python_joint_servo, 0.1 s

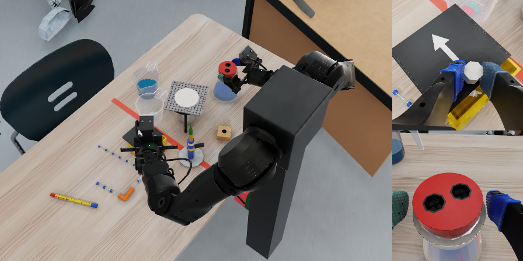R joints 3 50 -36 75 56 -4 21, 340 -294 124, 94 5 -34, 5 -100 0, 77. L joints -36 -34 61 62 -41 -18 10, 377 63 82, 52 -56 -64, -73 -68 0, 16. Camera -186 544 1206, 35 -44 -83, -78 -63 1
right.servo_j([0.045, 0.865, -0.625, 1.310, 0.977, -0.074, 0.360])
right.gripper.move(0.077)
left.servo_j([-0.630, -0.586, 1.057, 1.086, -0.721, -0.307, 0.170])
left.gripper.move(0.016)

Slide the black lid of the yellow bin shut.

right.gripper.move(0.078)
left.servo_j([-0.550, -0.659, 1.054, 1.218, -0.723, -0.249, 0.161])
left.gripper.move(0.000)
